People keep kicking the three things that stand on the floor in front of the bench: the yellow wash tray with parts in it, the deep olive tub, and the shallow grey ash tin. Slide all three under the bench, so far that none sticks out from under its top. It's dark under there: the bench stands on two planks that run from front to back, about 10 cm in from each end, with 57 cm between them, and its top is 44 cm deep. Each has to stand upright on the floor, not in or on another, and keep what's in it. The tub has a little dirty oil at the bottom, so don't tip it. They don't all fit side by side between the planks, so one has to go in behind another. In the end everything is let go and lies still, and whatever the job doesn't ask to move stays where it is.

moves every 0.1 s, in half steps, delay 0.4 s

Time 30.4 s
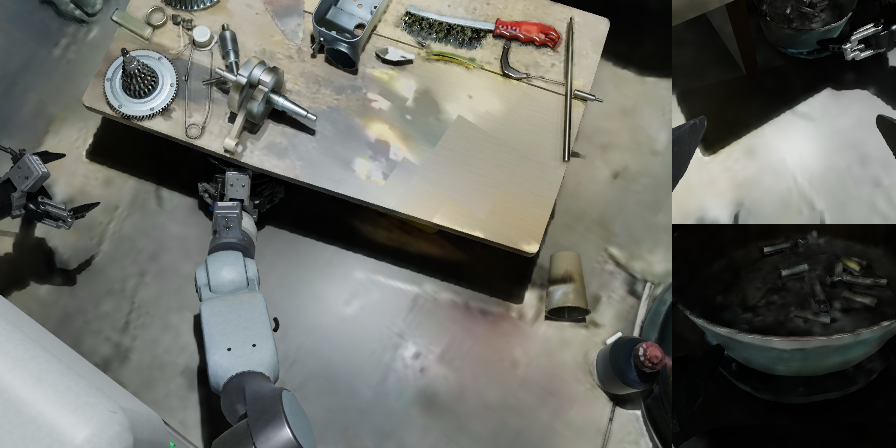C574 R461861383501554584600501498103e479762253 L402821362559566546562501421102e301700323

hold
hold
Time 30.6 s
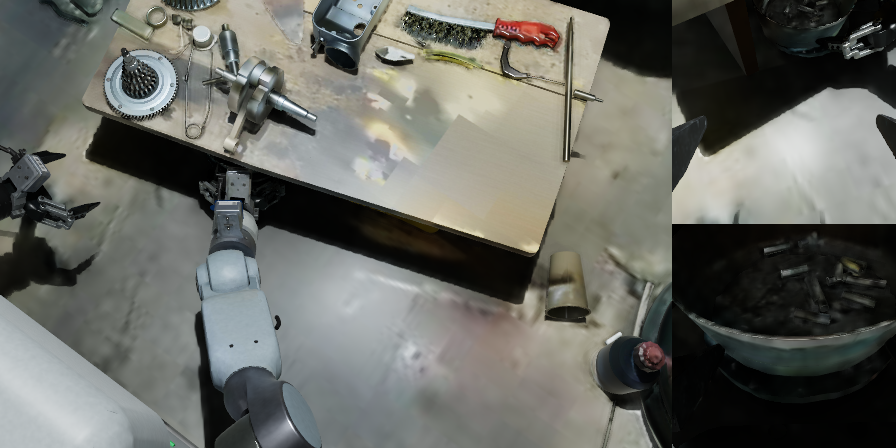C574 R461861384501554584600500498103e480762254 L402821362559566546562501421102e301700323

hold
hold
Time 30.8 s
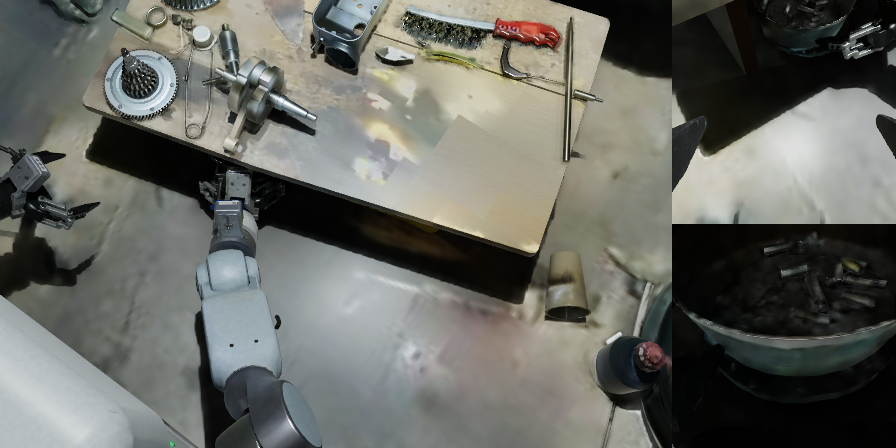C574 R461861384501554584600500498103e480762254 L402821362559566546562501421102e301700323

hold
R497484476
R494472449497500499500
R483456425491500501500
R470440417488498503500
R467414426484498505500
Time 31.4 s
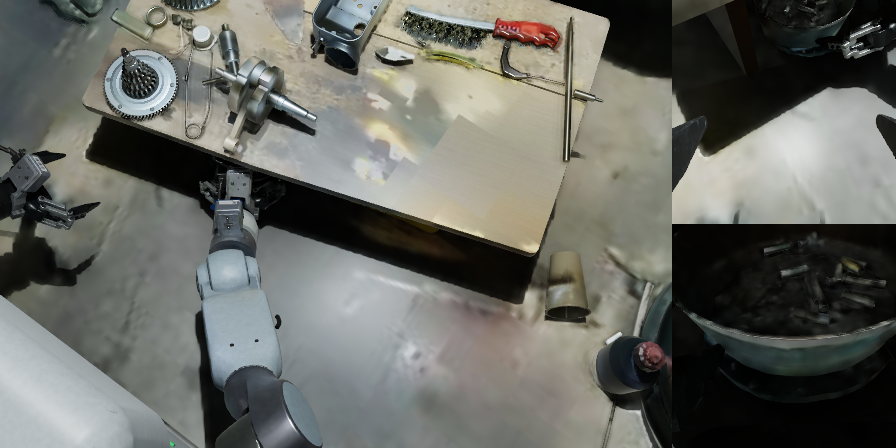C574 R461859383502554584600500498103e482762251 L402821362559566546562501421102e301700323

R471404433479498504500
R475394442479498504500
